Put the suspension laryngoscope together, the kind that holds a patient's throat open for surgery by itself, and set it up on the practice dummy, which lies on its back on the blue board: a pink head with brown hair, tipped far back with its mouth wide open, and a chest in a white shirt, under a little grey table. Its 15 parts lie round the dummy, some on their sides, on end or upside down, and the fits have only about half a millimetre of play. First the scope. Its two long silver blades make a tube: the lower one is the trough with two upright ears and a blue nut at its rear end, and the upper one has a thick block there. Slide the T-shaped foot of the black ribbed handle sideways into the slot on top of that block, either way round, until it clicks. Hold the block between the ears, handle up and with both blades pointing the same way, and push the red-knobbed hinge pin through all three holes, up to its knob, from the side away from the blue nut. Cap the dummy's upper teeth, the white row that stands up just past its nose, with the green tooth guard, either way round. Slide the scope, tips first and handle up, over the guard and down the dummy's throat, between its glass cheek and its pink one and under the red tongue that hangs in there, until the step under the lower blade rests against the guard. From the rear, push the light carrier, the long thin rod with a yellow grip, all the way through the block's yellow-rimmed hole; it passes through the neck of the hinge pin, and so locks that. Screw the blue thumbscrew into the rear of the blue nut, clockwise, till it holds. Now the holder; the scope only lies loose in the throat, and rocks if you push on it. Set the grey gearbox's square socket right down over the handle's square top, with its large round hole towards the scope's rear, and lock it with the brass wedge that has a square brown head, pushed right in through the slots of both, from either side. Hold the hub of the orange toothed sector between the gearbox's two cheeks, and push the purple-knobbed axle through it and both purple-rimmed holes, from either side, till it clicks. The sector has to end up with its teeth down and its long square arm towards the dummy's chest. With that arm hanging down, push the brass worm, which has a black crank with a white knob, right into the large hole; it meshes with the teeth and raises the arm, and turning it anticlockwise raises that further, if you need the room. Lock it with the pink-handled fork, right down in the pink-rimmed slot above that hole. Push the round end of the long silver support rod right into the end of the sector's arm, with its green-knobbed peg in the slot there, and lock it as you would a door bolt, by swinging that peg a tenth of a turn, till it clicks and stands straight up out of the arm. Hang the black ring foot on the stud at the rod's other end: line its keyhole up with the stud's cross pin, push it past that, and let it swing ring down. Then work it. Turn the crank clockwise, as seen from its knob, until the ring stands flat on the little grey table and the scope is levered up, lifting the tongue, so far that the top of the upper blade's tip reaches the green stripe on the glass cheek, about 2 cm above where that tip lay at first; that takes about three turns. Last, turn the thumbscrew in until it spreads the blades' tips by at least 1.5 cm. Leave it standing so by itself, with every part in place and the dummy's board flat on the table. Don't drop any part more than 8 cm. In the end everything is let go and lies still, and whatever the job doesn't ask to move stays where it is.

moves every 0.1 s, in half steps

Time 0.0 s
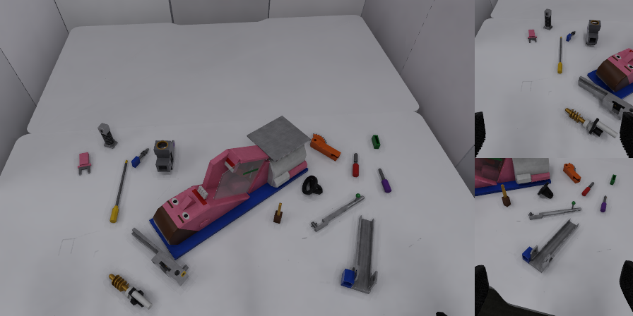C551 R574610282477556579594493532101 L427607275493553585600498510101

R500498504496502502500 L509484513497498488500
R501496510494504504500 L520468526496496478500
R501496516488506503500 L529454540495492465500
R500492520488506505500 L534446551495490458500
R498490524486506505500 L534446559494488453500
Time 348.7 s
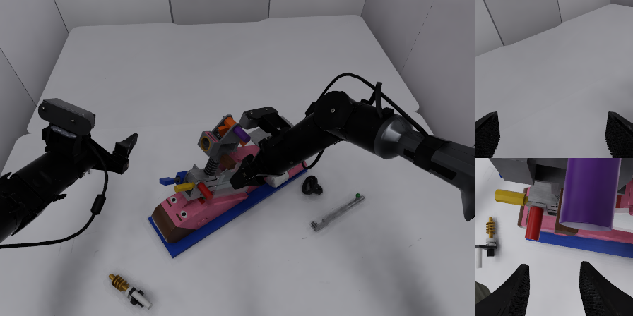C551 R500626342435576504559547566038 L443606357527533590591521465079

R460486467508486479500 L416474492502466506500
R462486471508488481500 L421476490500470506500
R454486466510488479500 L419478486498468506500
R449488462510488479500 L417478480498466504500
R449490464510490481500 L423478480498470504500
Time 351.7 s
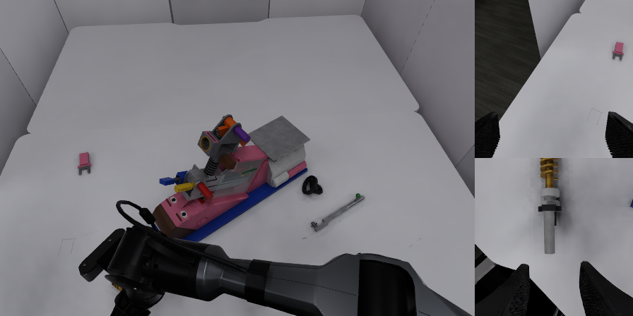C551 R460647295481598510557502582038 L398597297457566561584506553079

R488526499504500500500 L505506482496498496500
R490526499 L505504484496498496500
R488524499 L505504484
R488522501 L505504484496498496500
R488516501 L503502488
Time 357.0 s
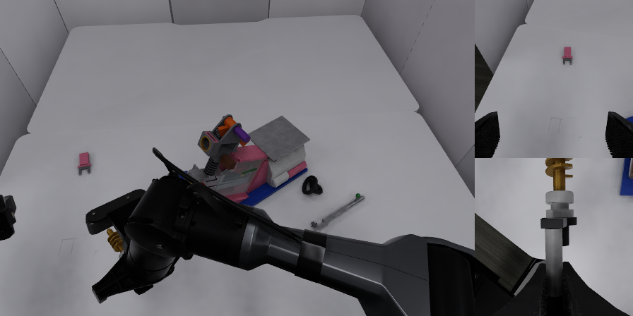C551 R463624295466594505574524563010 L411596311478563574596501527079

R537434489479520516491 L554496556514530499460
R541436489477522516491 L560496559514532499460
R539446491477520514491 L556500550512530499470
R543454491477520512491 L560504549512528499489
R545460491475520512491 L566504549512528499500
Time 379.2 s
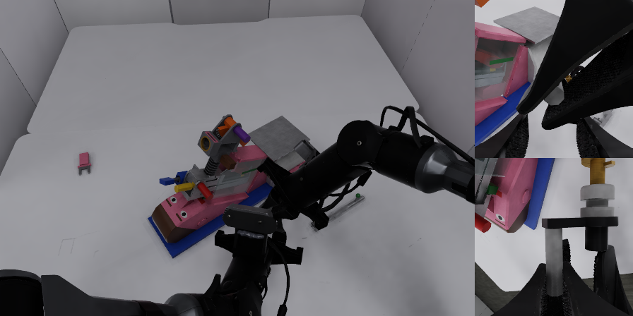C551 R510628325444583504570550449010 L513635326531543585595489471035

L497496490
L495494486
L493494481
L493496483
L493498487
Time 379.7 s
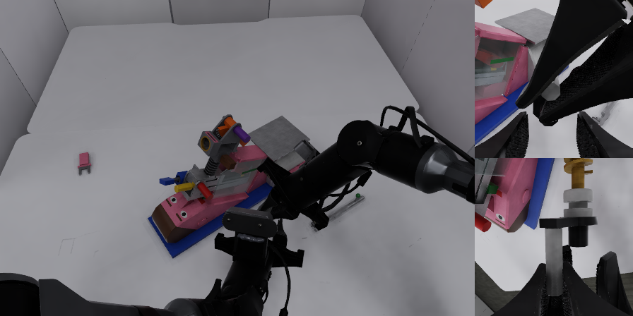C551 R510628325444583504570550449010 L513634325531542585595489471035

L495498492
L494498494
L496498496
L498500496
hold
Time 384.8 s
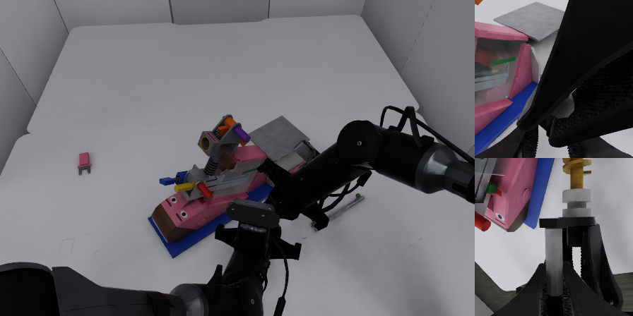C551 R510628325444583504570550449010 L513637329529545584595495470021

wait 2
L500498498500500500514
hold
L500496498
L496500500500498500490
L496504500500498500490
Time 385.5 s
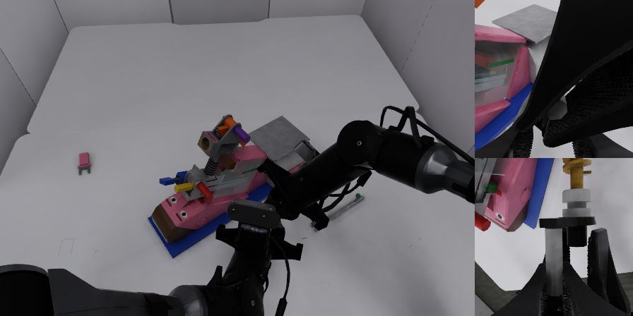C551 R510628325444583504570550449010 L514636329530545584595494469029

L496504500500498500494
L496504502
L496504504
L496504504500498500476
L496504502500500500476
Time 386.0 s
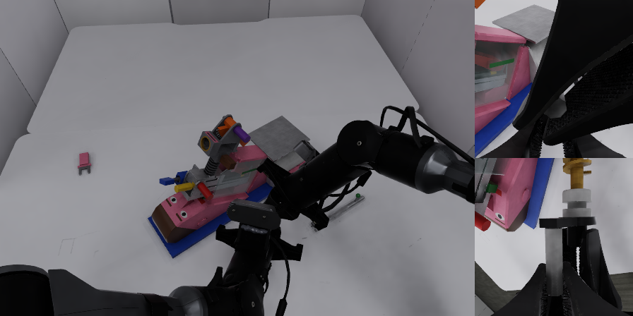C551 R510628325444583504570550449010 L514636328530544584595494469015

L496504502500500500486
L496504502500498500486
L498504502500500502486
L498502502
L498502502
L498504502
hold
R500500500500500500514
R500500500500500500507
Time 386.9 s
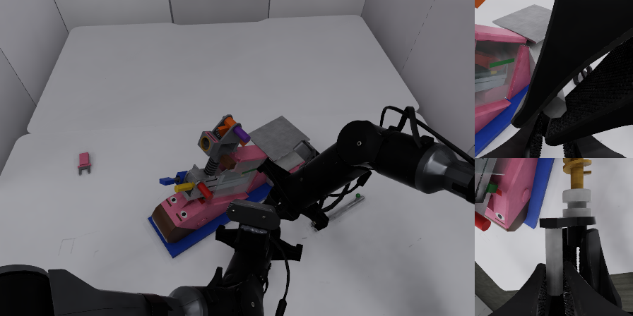C551 R510628325444583504570550449016 L513636328529545584595495470015

hold
L504494500
L506492500
L506492500
L506492500
R520478502502500498500 L506492498
R540456503 L506492500
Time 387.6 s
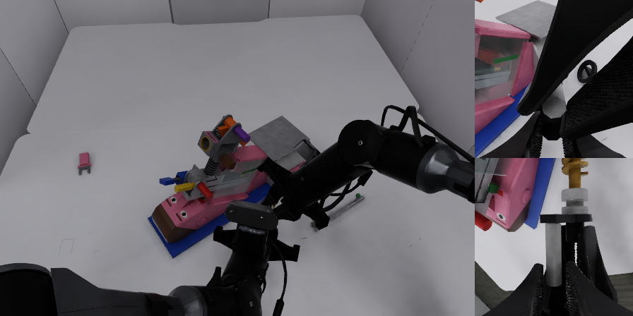C551 R511627326444583505570551449017 L512637329529545584595495470015

R542452501502500496500 L506494500
R531476520515500493500 L504494498
R519504542529502490500 L502496498
R509516559539502491529 L493490487494506498490
R503520562547502492529 L482484479488512499490
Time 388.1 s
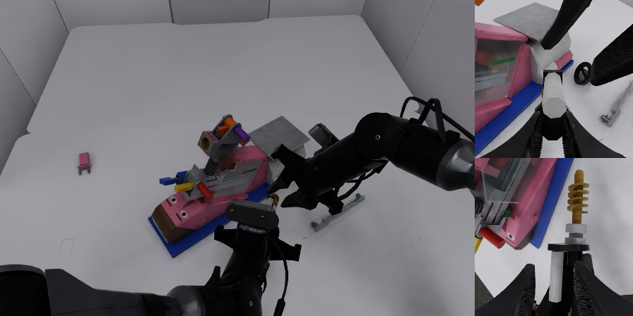C551 R516624333447583518571555456037 L513635328531546583595493468015

R498516558547498492516 L460490467478516498490
R494514554547496492500 L443504461470518500490
R492508552547494492500 L435504461464518495490
R490508547547494492500 L435498463463518489490
R489504543547492492500 L438482469465516481490
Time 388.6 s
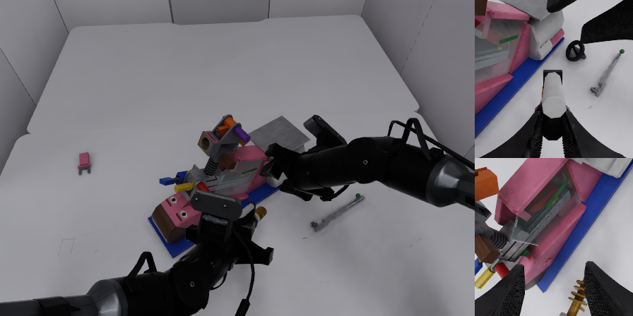C551 R515626344450575544574563477045 L502631322544558569589480460015

R487502539547490492500 L442472473468514477490
R483498533547490492500 L445458482470510474490
R482494529547488494500 L447450490472506472490
R485496517532492496500 L463468491479504480490
R485496513530490496500 L466464499482502479490
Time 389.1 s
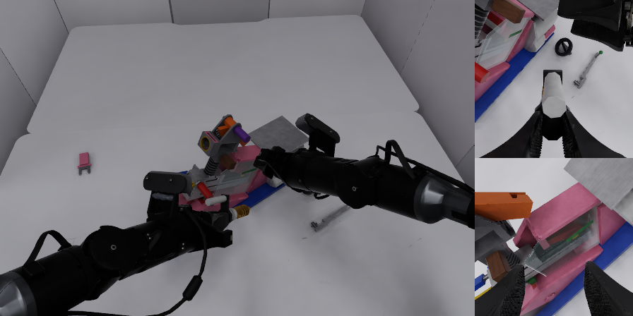C551 R513625350450561561577563500045 L492622320557560556582459460015

R483496509530490496500 L463450507484500477490
R483498507528490496500 L465448511486498477490
R480496504530488496500 L461446517486494477490
R478496502530488496500 L456446521486494477490
R478496500528488498500 L456448521486494477490
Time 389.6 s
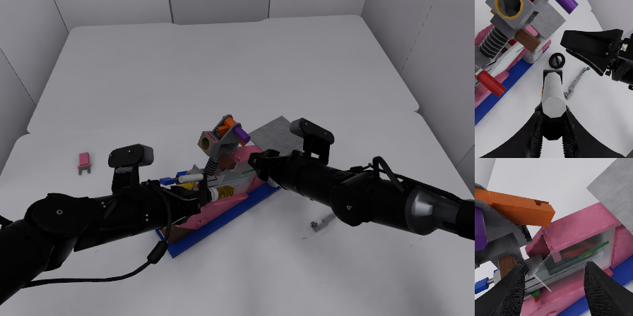C551 R510623351446549569578561517045 L483611324563555554577445467015

R476496496530488498500 L452450522486494477490
R473496492532486498500 L448452526484494477490
R473498488530486498500 L452456526484494477490
R471498486530484500500 L451464532484492477490
R471500484528484500500 L453474534484492477490
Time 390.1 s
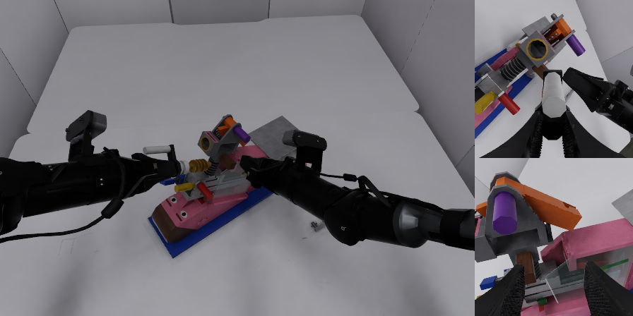C551 R506622351441536572576556533045 L472602330566552554572435474015

R471502482524486500500 L457480533484494477490
R475502484520488500500 L466484527486494479490
R472506494516490499500 L486496527489496483490
R472510500512490499500 L502504526491498485490
R470510502510492499500 L510508525493500487490
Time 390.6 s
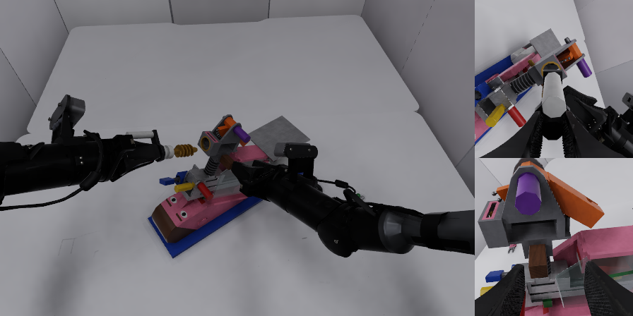C551 R501624349436527572573551545045 L465600337568549554566427482015

R472504504510492501500 L510508521493500489490
R471498506510494503500 L511506519495500490490
R473496506510494503500 L511506517495500490490
R473496506508494503500 L511506517497498490490
R474498504508494501500 L511506519497498492490
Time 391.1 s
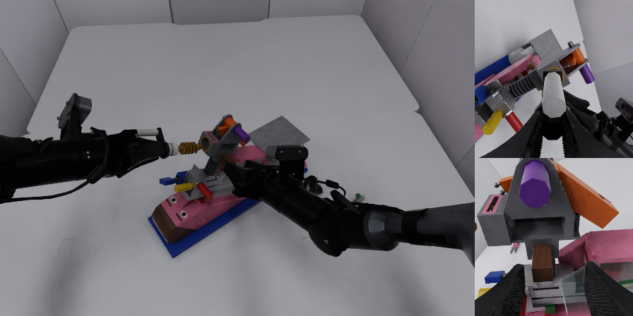C551 R498626351434525571572550549045 L467602340570548553564425484015

R480496502508494501500 L509502515499498492490
R484496501506496500500 L505500510498498494490
R488494499506496502500 L503500508
R490492499 L504500506
R490492499 L504500504
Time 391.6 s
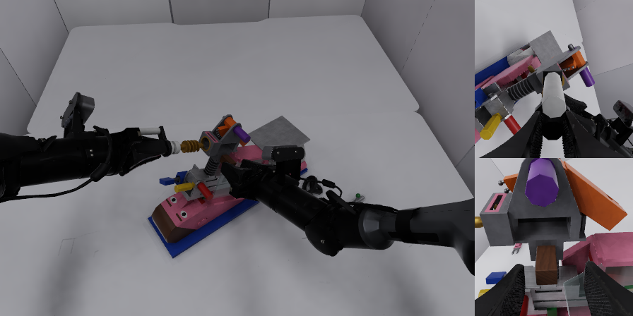C551 R496626351433523571571549551045 L467602342570548553563424485015

R492494499 L504500504
R492496499 L504500504
R494498500
R496498500
hold
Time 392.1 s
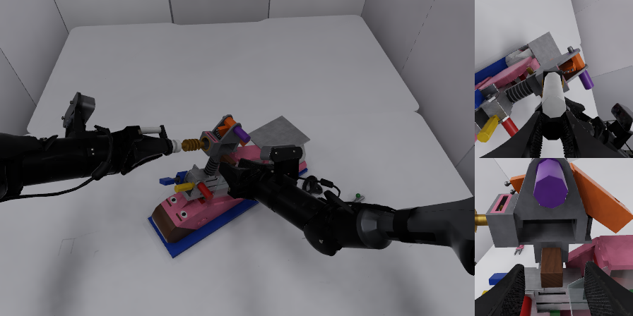C551 R495625351432522570570548552045 L467602342571547553562423485015

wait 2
R496502504
R491502507
R491502507
R491504507
R489506509
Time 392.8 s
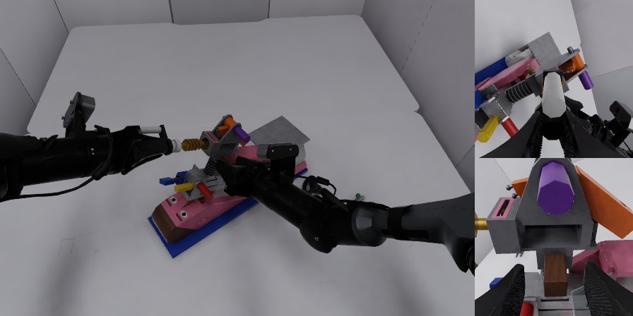C551 R494625352432521570570549553045 L467602342571547553562423485015

R491506507
R493508508
R493510510
R495510508
R493510510
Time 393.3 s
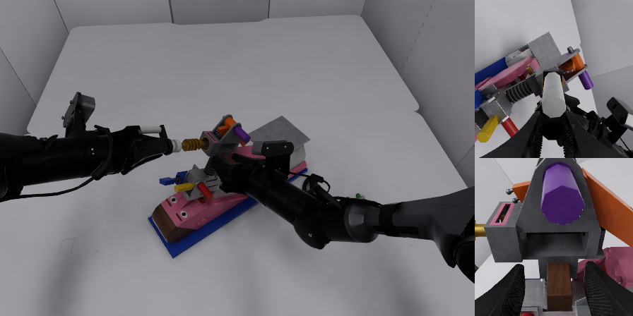C551 R491625354432519570569549553045 L467602342571547553562423485015

R491512509
R493512508
R495510510
R495512512
R495510510
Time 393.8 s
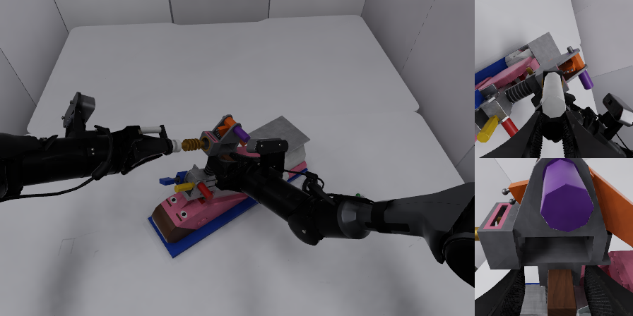C551 R489626356432520570569549554045 L467602342571547553562423485015

R495510510
R495510512
R495510510
R500508506
R502508504
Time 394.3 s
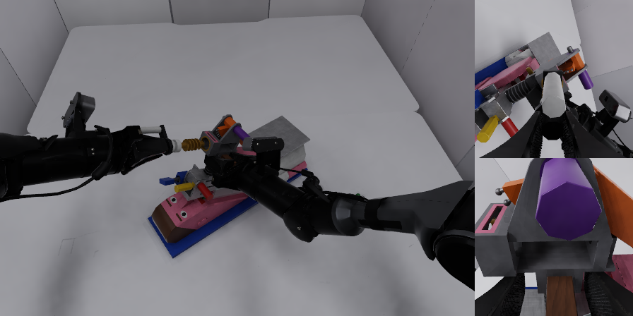C551 R488627357432520570569549553045 L467602342571547553562423485015

R504506502
R504506502
R504506502
R504506502
R504504502
hold
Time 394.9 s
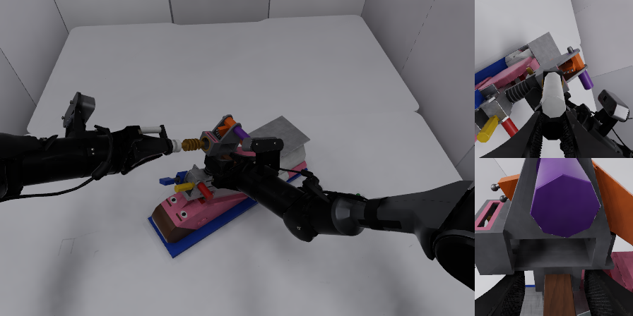C551 R488627357432521570570548553045 L467602342571547553562423485015

hold
R502500502500500500460
R502500502500500500460
R500498500500500500470
R500498500500500500471
R500498500500500500471
R500498500500500500471
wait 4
L498500502
L498502504500502498490
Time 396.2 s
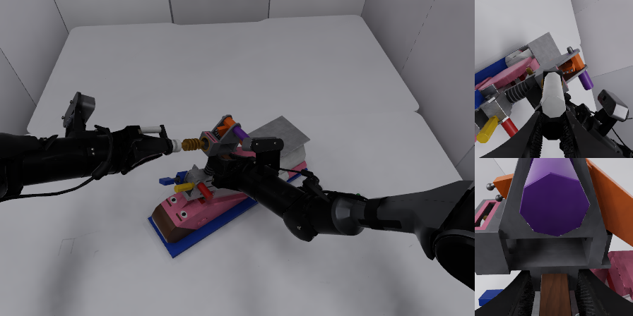C551 R488628357432522570570548553030 L467602343571547553562423485015

L502504506
L508506507
L508504505
L510504505
L512506507
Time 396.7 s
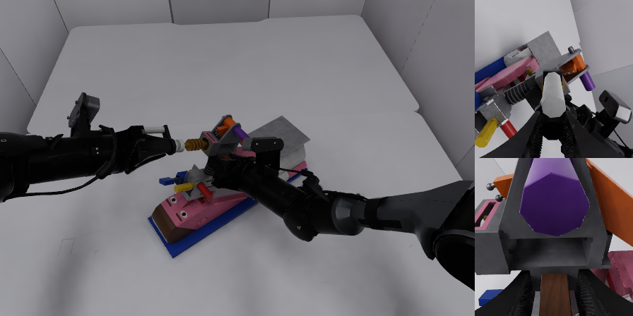C551 R488628357432522570570548553030 L469604344572546552561422485015

L509506509
L506504506
hold
hold
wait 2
L504500504
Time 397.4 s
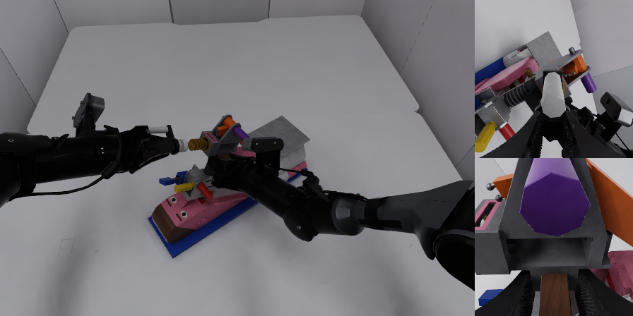C551 R488628357432522570570548553030 L470604345572546552561422485015

L508502507
L506502504
hold
hold
hold
L506496494
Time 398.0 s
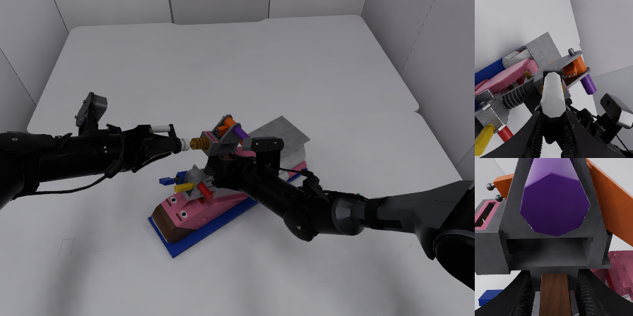C551 R488628357432522570570549552030 L470605345571546553561422485015

L511494491
L511494491
L509494491
L509496491
L509496491
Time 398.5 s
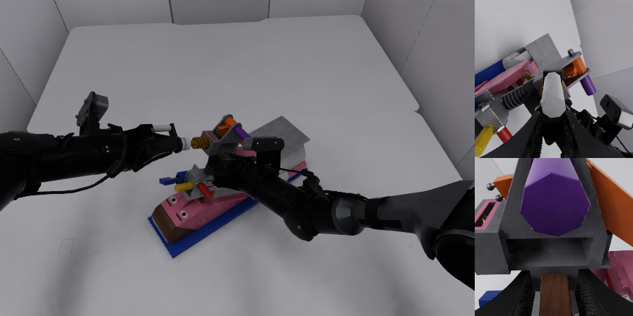C551 R488628357432522570570549552030 L471604345571546553562423485015

L509496491
L509496491
L509498493
L511498493
L510500495
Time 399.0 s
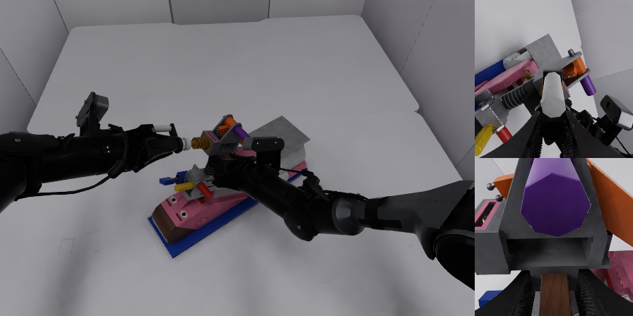C551 R488628358432522570570549552030 L471604345570547554562423486015

L508502497
L508504499
L508506503
L506510504
L510512507
L511514509
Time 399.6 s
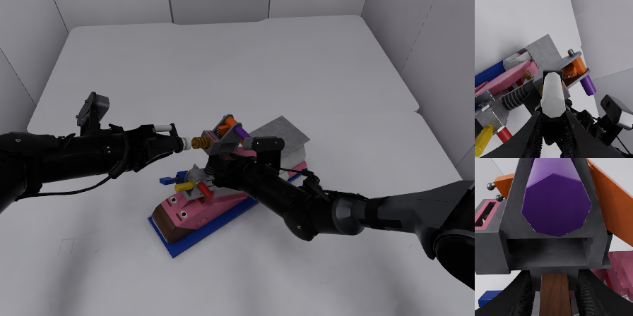C551 R489628358432522570570549552030 L471604345570546554562423485015

L512512507
L512512507
L510512507
L510512505
L510512505
L510512507
L510512507
L510512505
L504502496498502502490
L499490488496504504490
L499492490
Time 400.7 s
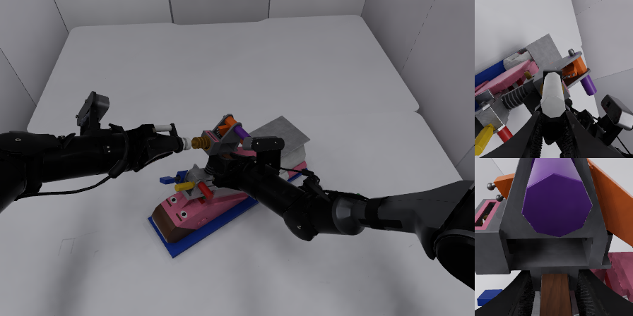C551 R489627358432522570570548552030 L471604345570547554563423485015

L501494492
L504496494
L504496494
L506498496
L508500501
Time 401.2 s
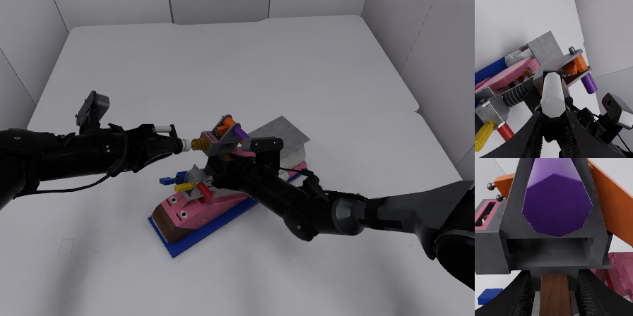C551 R488628357432522570570547553030 L471604344570549553563424486015

L508500503
L510500503
L508502503
L506504504
L506506506
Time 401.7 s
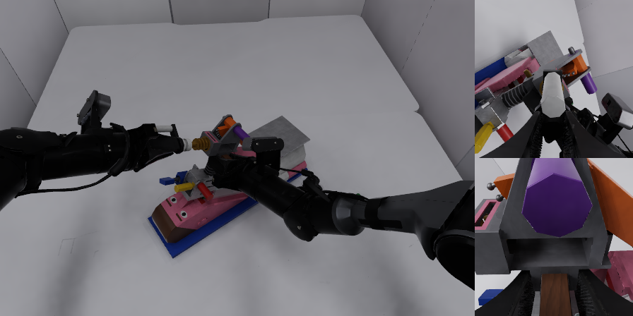C551 R488628357432522570570548553030 L472604345570549553563424486015

L503510508
L505510510
L507510511
L505510508
L504508506
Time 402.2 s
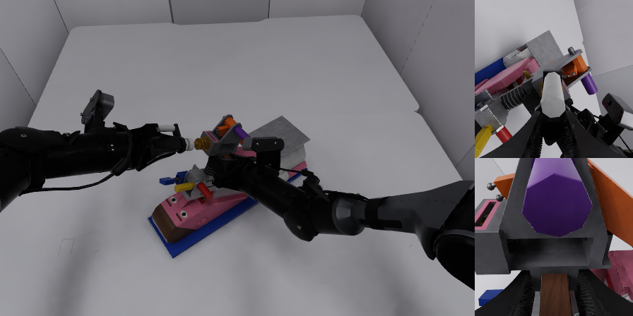C551 R488628357432522570570549552030 L472605346570548552563424485015

L504508506
L504508506
L504508506
L504508506
L502508504
L502508504
L502508504
L500508506
L498508506
L498506504
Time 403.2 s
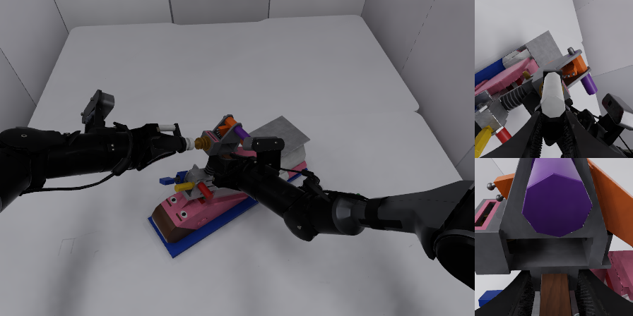C551 R488628357432522570570549552030 L472605346571548552563424484015

L498506504
L498506504
L498506504
L498508504
L498508504
L498506504
L498506504
L496506504500498500490
L494506504
L494506504
L496506504
L496506504
L496506504
L496506504
L496506504
L496506504
L496506504
L494506504
L492506503
L492506503
L492506503
L492506503
L492506503
L492506503
L492506503
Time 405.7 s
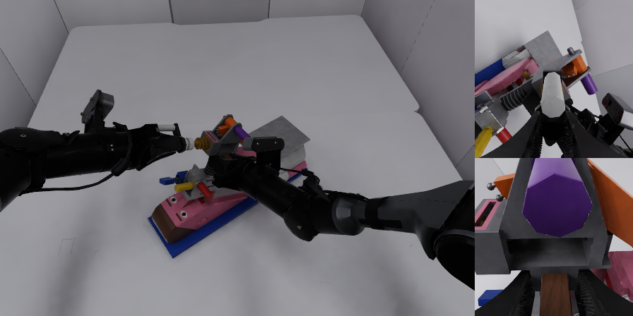C551 R488628357432522570570548552030 L472605346571548552563424484015

L494506502
L494504502
L494504502
L494504502
L496502502
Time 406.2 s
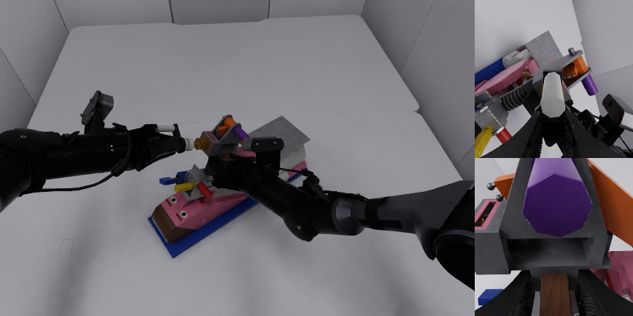C551 R488628357432522570570548553030 L472605346571547552562424484015

L496502502
hold
L498500498
L498498496
L500498494
L503498492
L505496492
L506494494
L508494499
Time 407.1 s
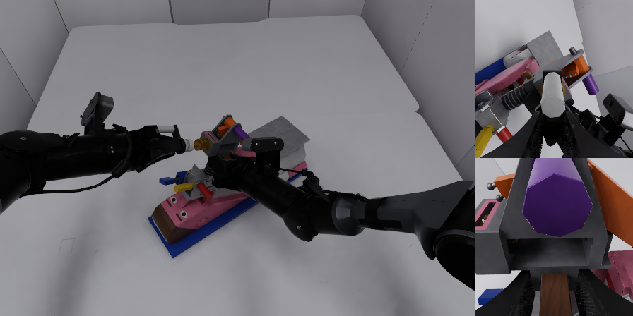C551 R488628357432522570570548553030 L472606346571548553563424485015

L508492501
L506492502
L504492504
L502494506
L500498506
